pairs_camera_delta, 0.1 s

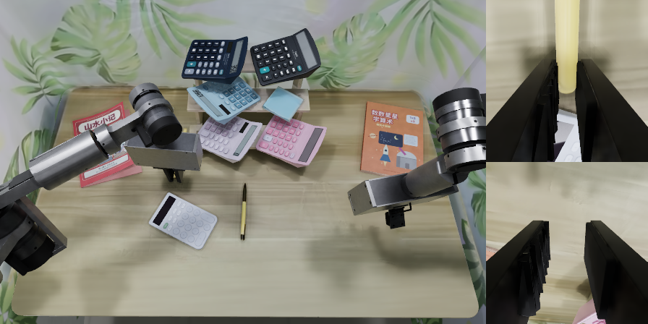R 255 86 686, -5 30 95, -98 17 -10, 24. L -162 31 819, -1 46 89, 100 9 -3, 11. Camera 779, 1 -46 -89

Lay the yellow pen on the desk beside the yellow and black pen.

R: position x=+0 y=+0 z=+0 grip=+1 | L: position x=-1 y=+17 z=-44 rotation rx=-2.9 ry=-1.9 rz=-11.3 grip=-2
